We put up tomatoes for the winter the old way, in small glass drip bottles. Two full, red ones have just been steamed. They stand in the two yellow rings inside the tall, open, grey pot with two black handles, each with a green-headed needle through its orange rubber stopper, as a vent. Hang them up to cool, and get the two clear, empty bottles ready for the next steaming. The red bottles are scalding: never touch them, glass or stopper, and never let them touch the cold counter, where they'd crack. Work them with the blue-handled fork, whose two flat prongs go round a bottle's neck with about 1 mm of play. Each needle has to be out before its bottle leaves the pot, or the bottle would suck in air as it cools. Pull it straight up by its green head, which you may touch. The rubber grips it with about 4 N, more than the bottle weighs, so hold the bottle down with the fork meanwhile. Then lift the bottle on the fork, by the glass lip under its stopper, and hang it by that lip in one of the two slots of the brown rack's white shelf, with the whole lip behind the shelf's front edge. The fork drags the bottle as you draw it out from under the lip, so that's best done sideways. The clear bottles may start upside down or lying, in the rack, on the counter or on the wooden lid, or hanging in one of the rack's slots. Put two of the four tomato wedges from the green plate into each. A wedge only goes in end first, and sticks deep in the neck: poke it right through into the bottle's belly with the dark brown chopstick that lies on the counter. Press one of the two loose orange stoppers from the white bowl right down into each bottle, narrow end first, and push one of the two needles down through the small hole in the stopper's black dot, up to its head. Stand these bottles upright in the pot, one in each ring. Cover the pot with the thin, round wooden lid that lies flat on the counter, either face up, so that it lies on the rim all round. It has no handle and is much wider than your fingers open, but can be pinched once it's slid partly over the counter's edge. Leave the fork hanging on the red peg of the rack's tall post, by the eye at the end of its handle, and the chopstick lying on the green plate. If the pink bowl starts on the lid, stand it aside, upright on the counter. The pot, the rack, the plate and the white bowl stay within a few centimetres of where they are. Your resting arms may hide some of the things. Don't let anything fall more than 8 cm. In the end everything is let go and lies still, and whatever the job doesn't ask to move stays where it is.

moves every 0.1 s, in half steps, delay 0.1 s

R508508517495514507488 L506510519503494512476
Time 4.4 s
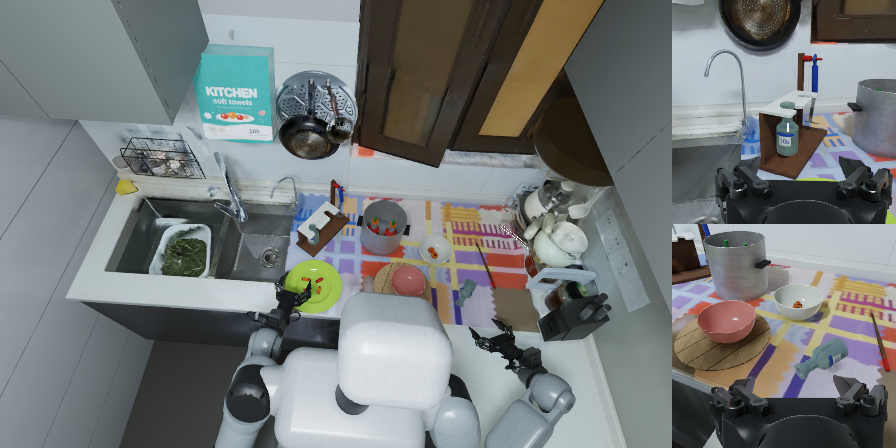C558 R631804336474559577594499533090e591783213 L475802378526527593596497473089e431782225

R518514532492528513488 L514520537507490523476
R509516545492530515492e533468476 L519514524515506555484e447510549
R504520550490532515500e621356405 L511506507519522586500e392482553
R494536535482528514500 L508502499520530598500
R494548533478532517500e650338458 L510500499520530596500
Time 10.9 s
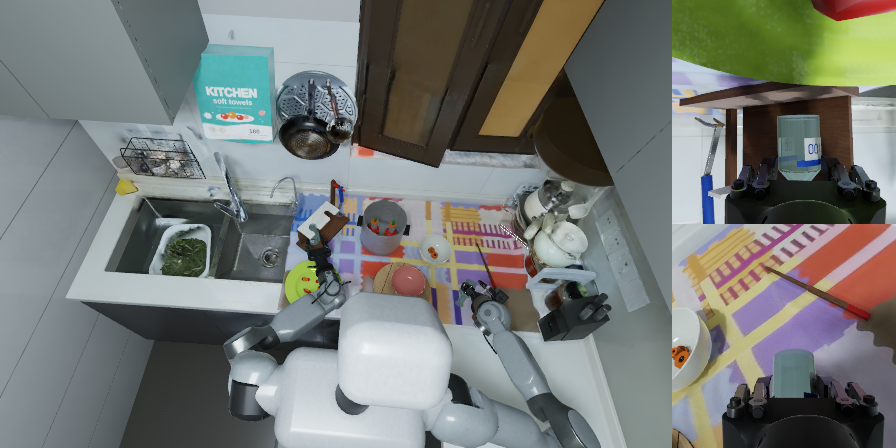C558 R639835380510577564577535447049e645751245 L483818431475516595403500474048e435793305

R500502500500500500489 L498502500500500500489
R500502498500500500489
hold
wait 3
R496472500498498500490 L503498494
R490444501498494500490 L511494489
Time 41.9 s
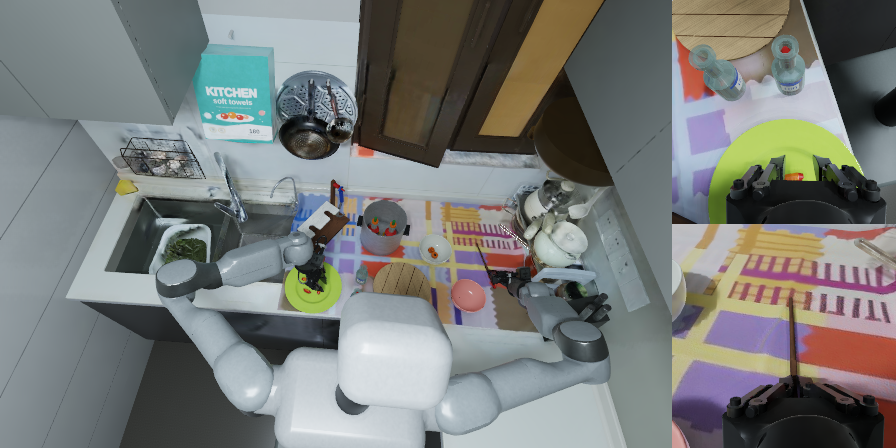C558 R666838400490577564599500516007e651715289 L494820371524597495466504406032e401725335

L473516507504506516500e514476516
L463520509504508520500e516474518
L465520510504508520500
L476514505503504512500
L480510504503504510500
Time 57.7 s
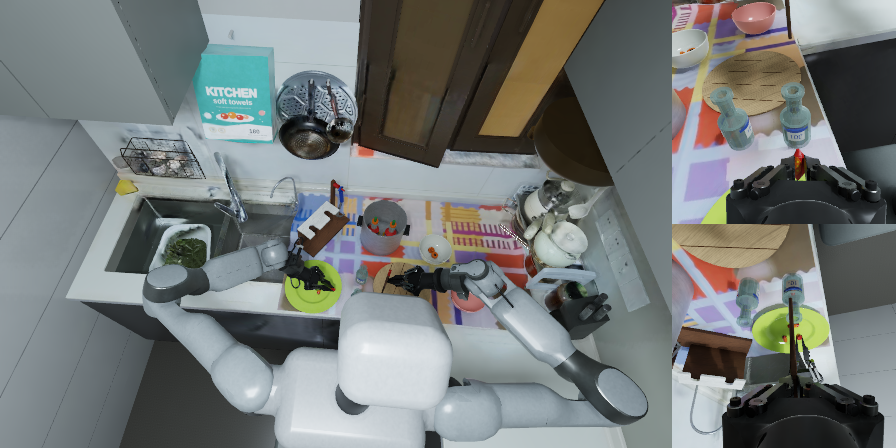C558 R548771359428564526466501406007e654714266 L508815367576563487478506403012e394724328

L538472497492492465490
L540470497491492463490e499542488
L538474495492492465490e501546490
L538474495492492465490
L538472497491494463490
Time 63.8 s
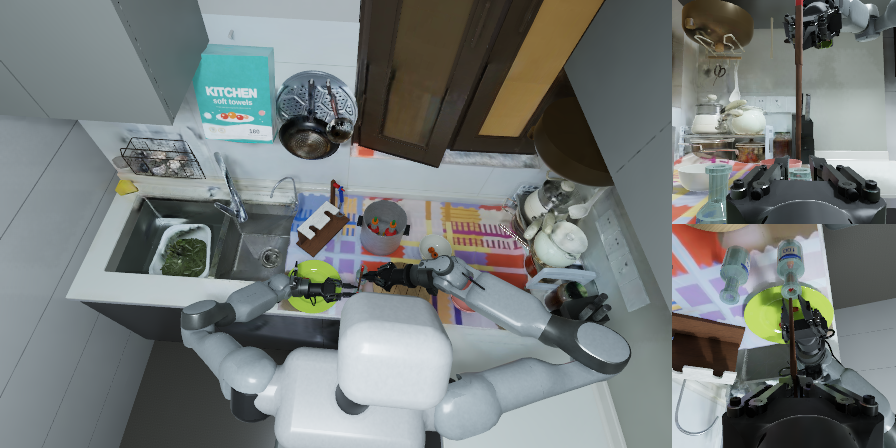C558 R527776364428564527466501406007e650704288 L529807364598483492492499400024e405764319

hold
hold
L486472500
L470446502
L476422505
L494414501e468486470
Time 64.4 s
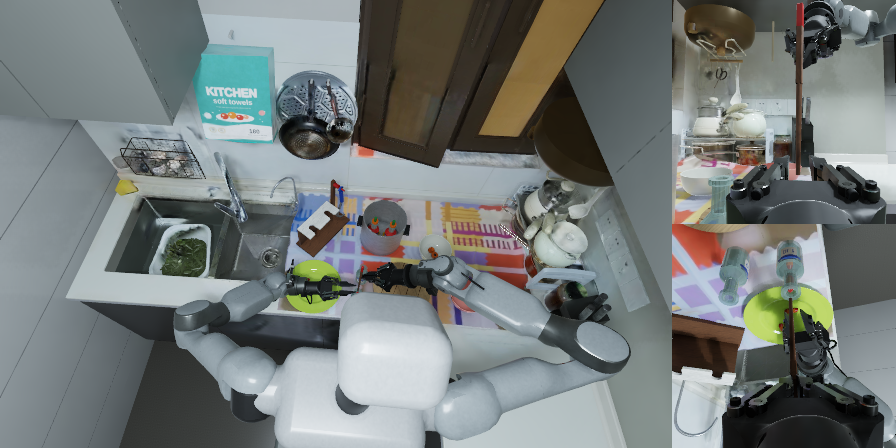C558 R527776364428564526466501406007e650704288 L525799364599484493493498400024e400761317

L504410498e474492469
L500412498
L500414498502500500509
L502412500502500500509
L502444500502500500506e489490489
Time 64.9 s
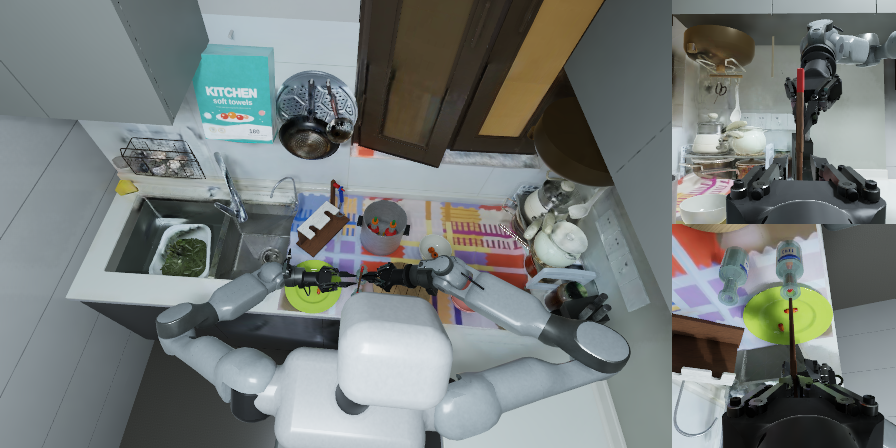C558 R527776364428564526466501406007e650704288 L525778364598484493492498400031e394756312

L502480498e497504492
L500500496
hold
hold
L500510498502502504500e500496504
L500540496504508518500e502486516
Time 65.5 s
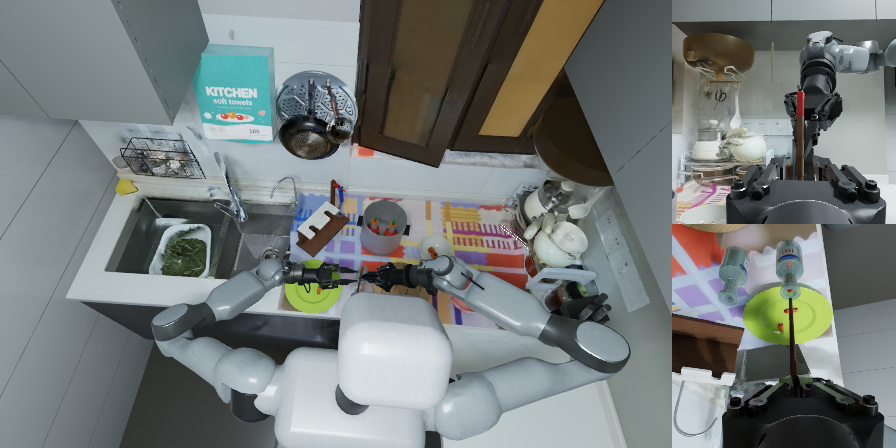C558 R527776364428564526466501406007e650704288 L525776364599485492492499400032e393753313

L492582499505512538500e501470528
L475614507509514555500e498454536
L444634521510512567500e499440540
L409642543513508575500e497430541
L372638562514504581500e498426536
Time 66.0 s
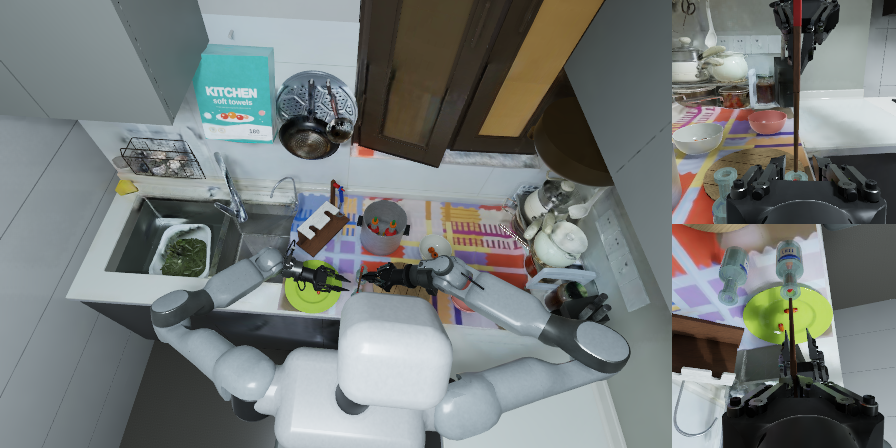C558 R527776364428564526466501406007e650704288 L515807367591537482481499402032e393743320

L344616579514498579500e498424531
L329586587515494573500e497428523
L333558583516492563500e496436515
L363530567512492547500e497450506
L413514543508494529500e498470504
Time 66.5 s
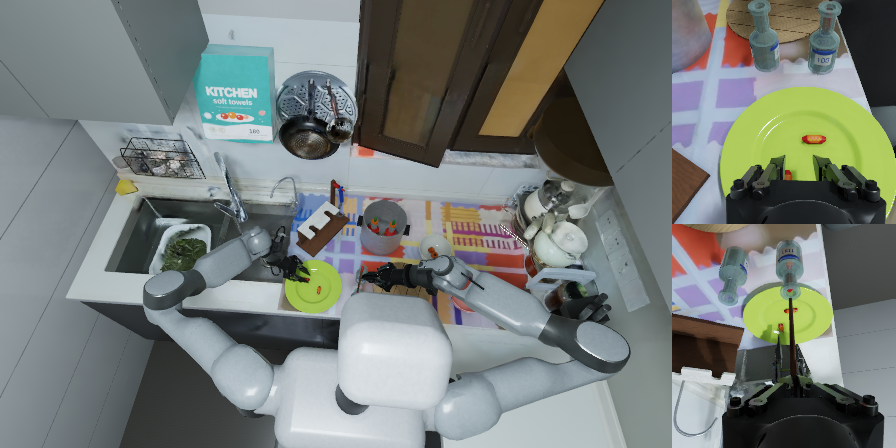C558 R527776364428564526466501406007e650704288 L475828386553584492486500401032e392728326

L464504518503496512500e498488500
L492500503
hold
hold
hold
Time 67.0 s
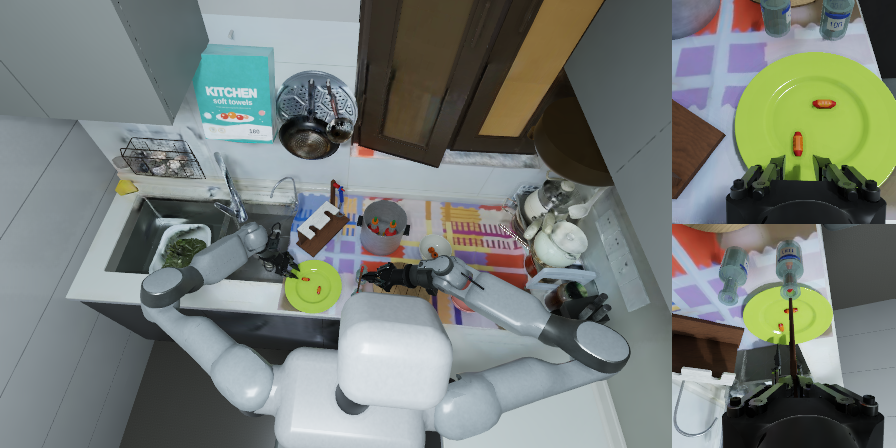C558 R527776364428564526466501406007e650704289 L471828388549587494488501401032e393726327

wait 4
R500508500 L508518499
R500516500 L520536498
R502526498 L525546491
R502528498 L523542491
R502530498 L516530496
R502530498 L512520497
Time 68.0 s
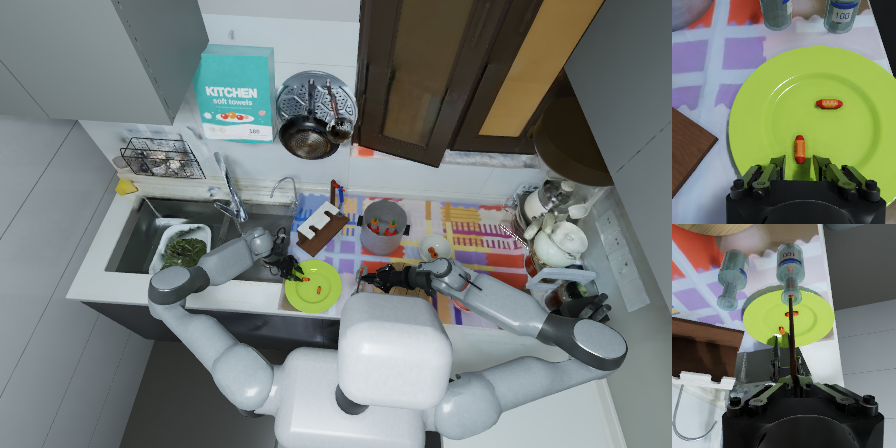C558 R527781364428564527466501406007e650704290 L476837387549587495488501401032e395728329

R502530496 L504512500500500500473
R502530496 L500510496498500500473
R502530498 L497508492498502500483
R502532498 L499506494498502500494
R502532496 L500506496498500500494
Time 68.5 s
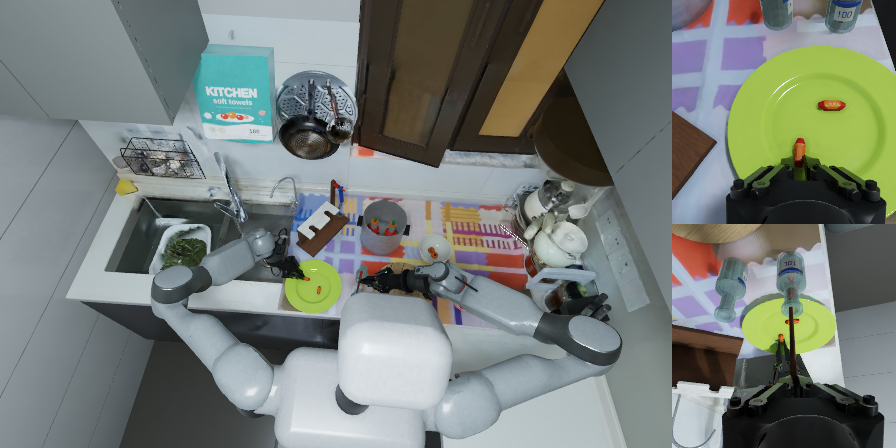C558 R527787365428564527466501406007e649705292 L476837388550587495487501401012e396729330

R502530496 L500506496498500500494
R502496498 L499506494
R502464498 L499504494
R498444500 L500506496
R498440502 L500506496
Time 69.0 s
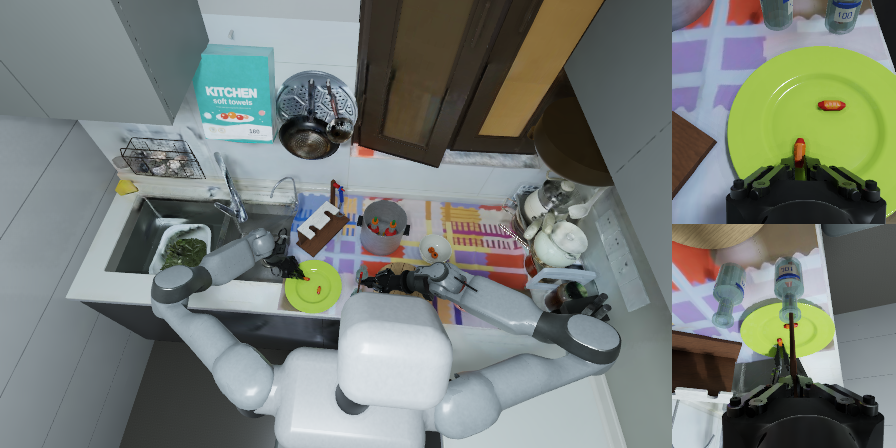C558 R527785364428565526466500406007e649705291 L476837388550587495488501401012e396729330

R500440502 L499504494
R502440504 L499506494
R520454516 L500506496
R538466528 L500504496
R555484542 L500506496
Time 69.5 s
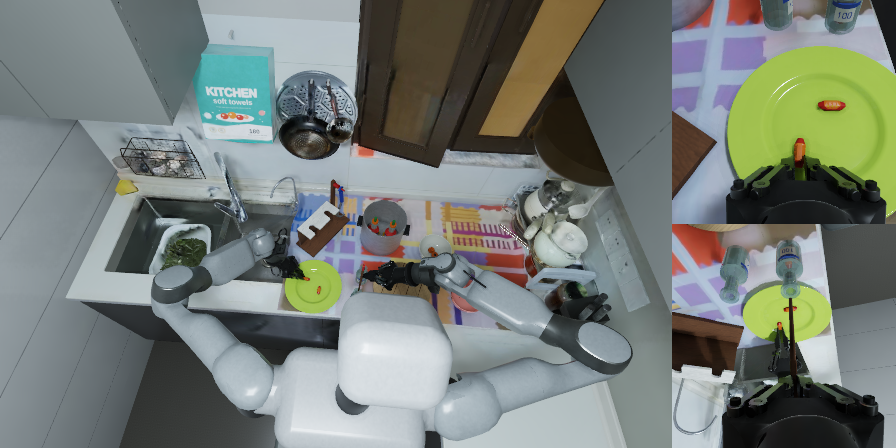C558 R530773366428564525467500406007e650703287 L476837388550587494488501401012e396729330

R558492545 L500506496
R560498543 L500504496
R560498543 L500506496
R555498540 L500506496
R546498535 L500504496
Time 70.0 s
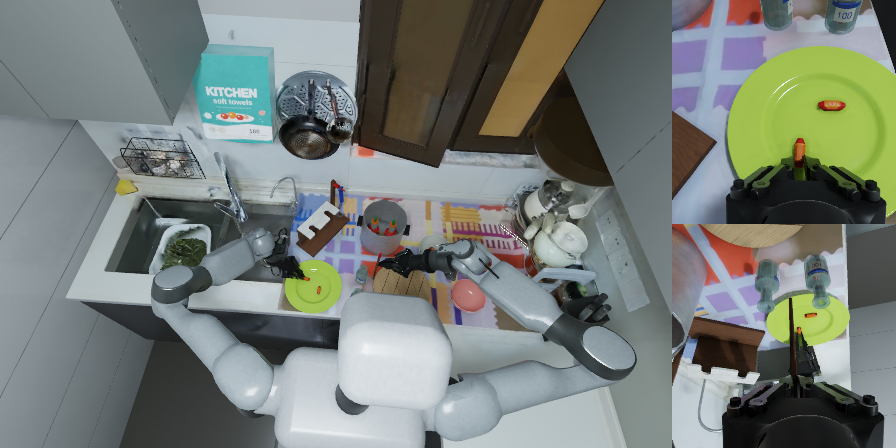C558 R544772376428564526467501406007e651703285 L476837388550587494488501401012e396729330

R537500526 L500506496
R522502513 L500506496
R517502510 L500504496
R517500510 L500504496
R520500514 L500506496
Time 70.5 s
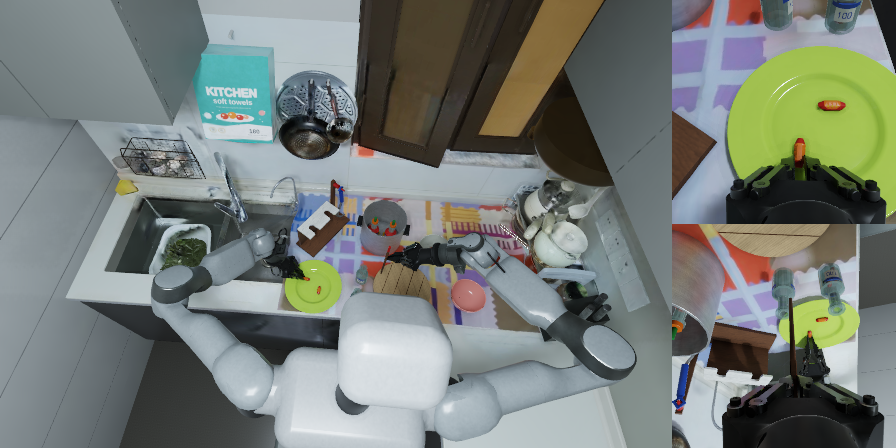C558 R550771380428564526466501406007e651703285 L476837388550587494488501401012e396729330

R515500510 L500506496
R511500507 L500504496
R511500505 L500504496
R511502505 L500506496
R509502507 L500506496
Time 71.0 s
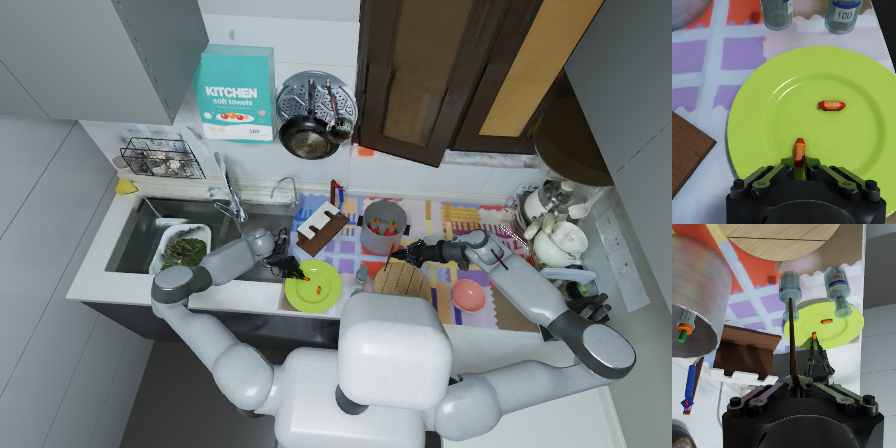C558 R553771383428564526466501406007e650702286 L476837388550587494488501401012e396729330

R509502505 L500504496
R506502501 L499504494
R504502500 L500506496
L500506496
L500504496
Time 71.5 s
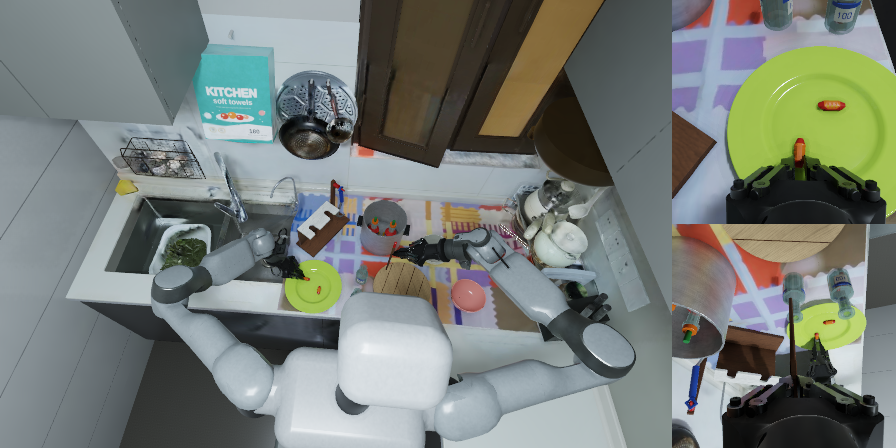C558 R554771383428564526466501406007e650702286 L476838388550587494488501401012e395729329

L500506496
L500506496
L500504496
L500504496
L500506496
L500506496
L500504496
L500504496
L500506496
L500506496
L505478495504502498490
L509452495507504495490
L536444502517508490490
L561454503523512487490
L570462494522512485490
L566462496522510485490
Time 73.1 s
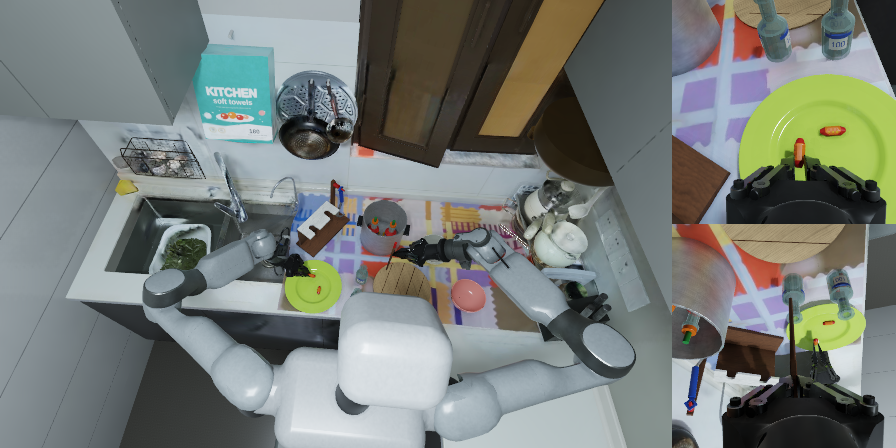C558 R554771383428564526466501406007e650702286 L486827388557582504482517403012e392727326

L566464494523512487490
L568466494523512487490
L568466496523510487490
L566466494523510487490
L568466492525510487490
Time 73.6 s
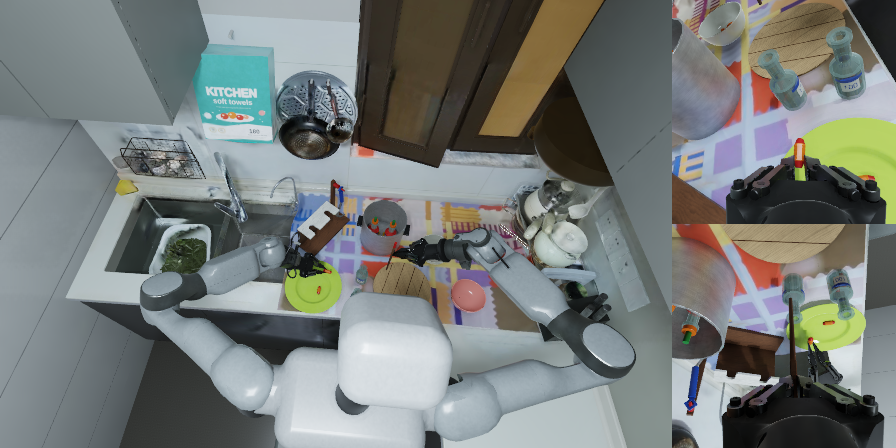C558 R554771383428564526466501406007e650702286 L502818388566573516477540411012e392727325

L568466494525508489490
L568466492523508491490
L570464494525508491490
L568466494525508491490
L563470490523508491490
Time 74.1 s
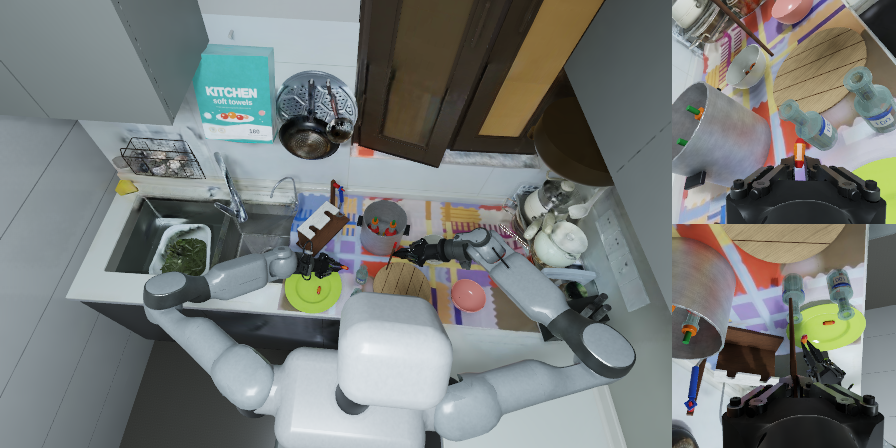C558 R554771383428564526466501406007e650702286 L518810389573562528477561425012e393729327

L541480493513504494490
L534486494509504495490
L534482500514504496490
L536484496514502496490
L530486494510502497490
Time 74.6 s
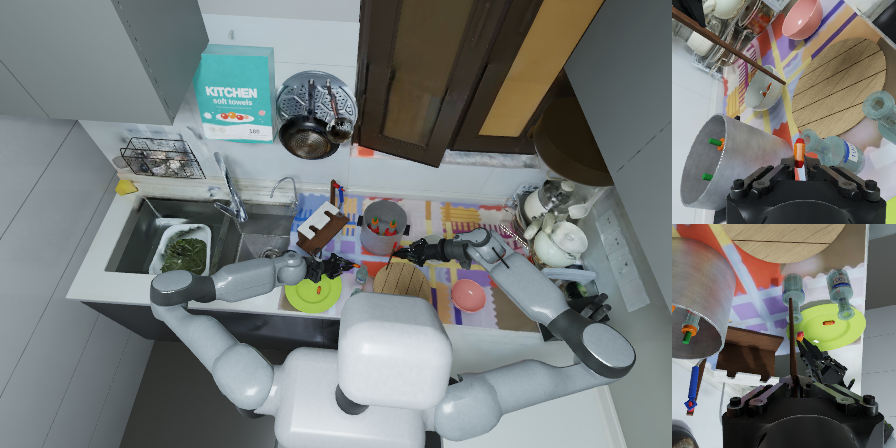C558 R554771383428564526466501406007e650702286 L527805389576555534478572434012e396730329

L519492494506502497490
L510496499538526514490
L506500497572552532490
L503500496581558537490
L503500496581558537490
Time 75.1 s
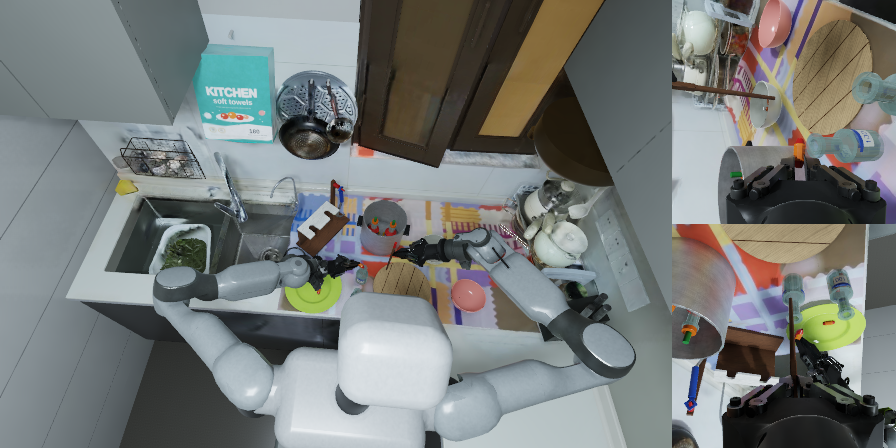C558 R554771383428564526466501406007e650702286 L529803389577553535450585482012e397727332

L501504494579558537490
L502502496579556535490
L500504498579556535490
L500504498581556537490
L500502500581556537490
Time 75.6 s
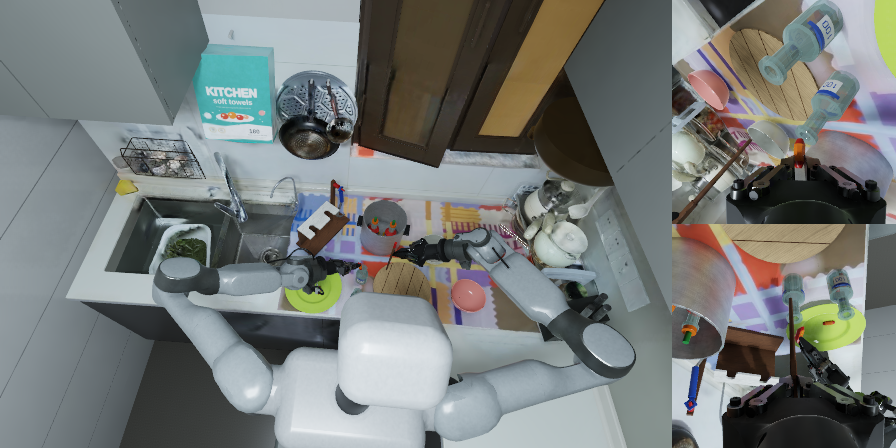C558 R554771383428564526466501406007e650702286 L530803389578552534441543569012e400720335

L500502500581556537490
L504504503549532520490
L510506503515506504490
L514504500506500499490
L516504498506502499490
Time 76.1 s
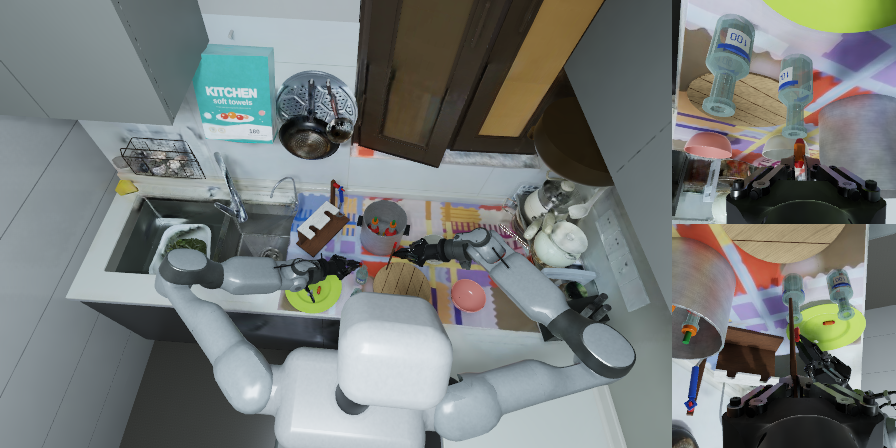C558 R554771383428564526466501406007e650702286 L532803389579551535457504590012e403715339

L516504498508502499490
L512504501
L504504500
hold
hold
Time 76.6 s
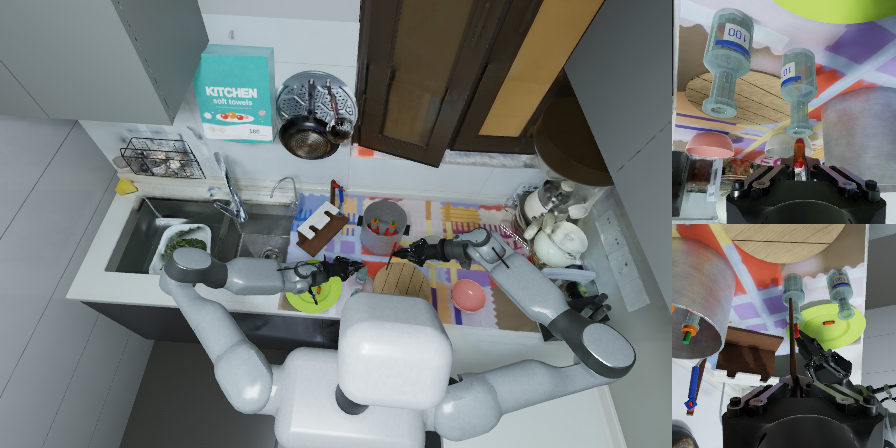C558 R554771383428564526466501406007e650702286 L534803389579550536458501591012e405716340

hold
L500508502
L500514504
L500518502
L500518500
L500516498
L502514498
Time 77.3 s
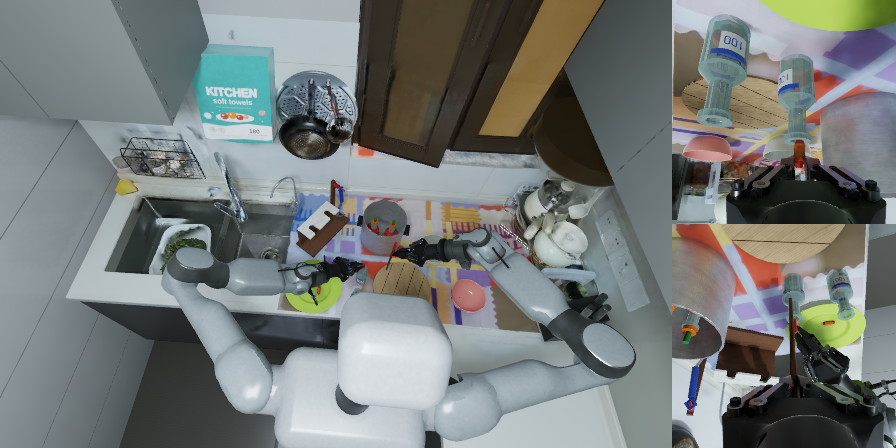C558 R554771383428564526466501406007e650702286 L534807389579550536458501591012e406718341

L502514500
L500516500
L498510500502500500514
L500506500502500500514
L500502500500500500511
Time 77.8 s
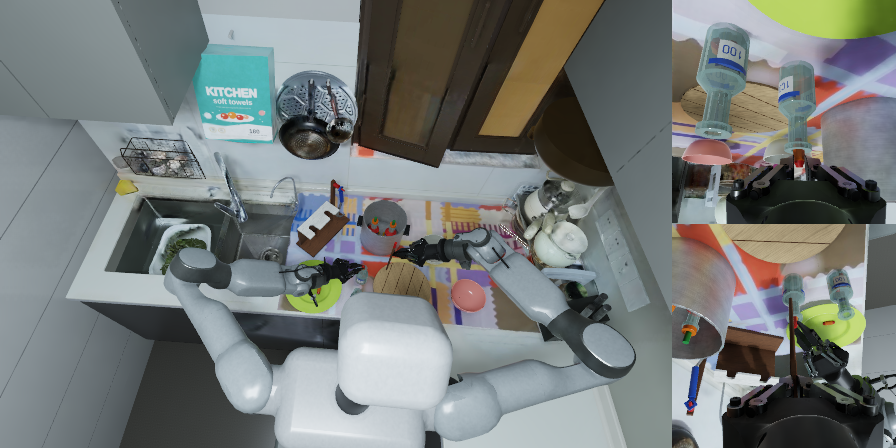C558 R554771383428564526466501406007e650702286 L534809390579549536458500591022e407719341

hold
hold
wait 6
R473502507 L489480495498496500509
R445502513 L477460493498492500509
R427502511 L464480500494478497506
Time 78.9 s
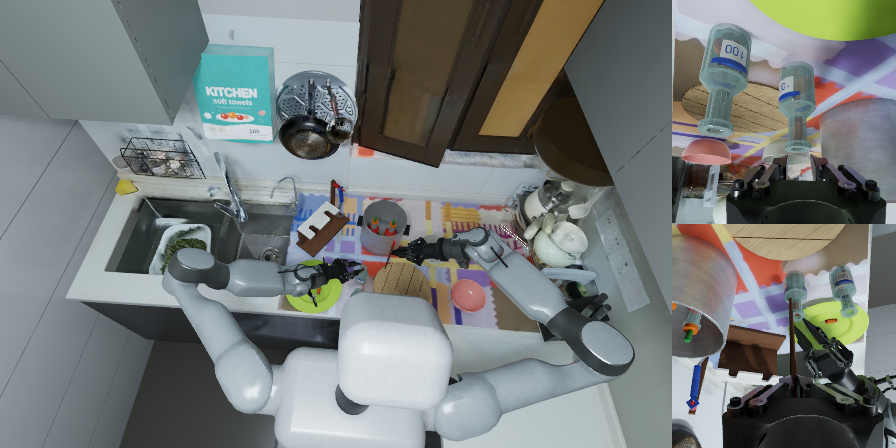C558 R550771385428564527465501406007e649701289 L531806389578550538456501590032e405719340

R425502511 L455518508489468495500
R427506511 L454540504486466498500
R429510509 L454544504486466500500
R454522502 L455538493486466500500
R479534496 L452538484484466502500
